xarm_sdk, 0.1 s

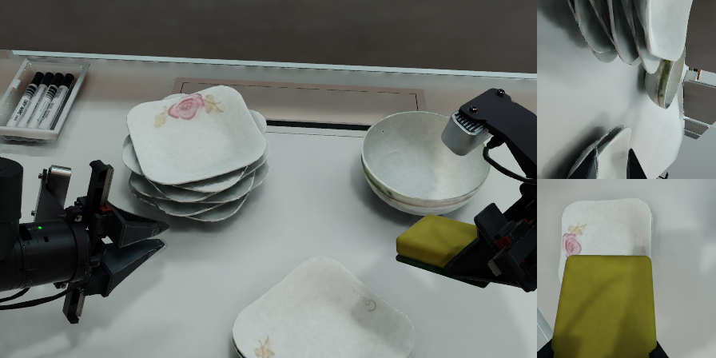R 273 -172 210, 14 49 -86, 74 -62 -23, 47. L 345 121 106, 58 -67 -46, 39 -27 88, 18. Camera -25 -28 609, 67 5 -74, 8 -100 0
right.set_servo_cartesian([273.3, -172.2, 210.3, -164.7, -26.8, 43.0])
right.set_gripper_position(456)
left.set_servo_cartesian([345.4, 120.7, 106.2, 117.9, 6.4, 43.9])
left.set_gripper_position(177)

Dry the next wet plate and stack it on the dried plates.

right.set_servo_cartesian([273.2, -172.2, 210.4, -164.7, -26.8, 42.9])
right.set_gripper_position(23)
left.set_servo_cartesian([370.4, 132.6, 112.9, 116.5, 5.7, 55.2])
left.set_gripper_position(176)
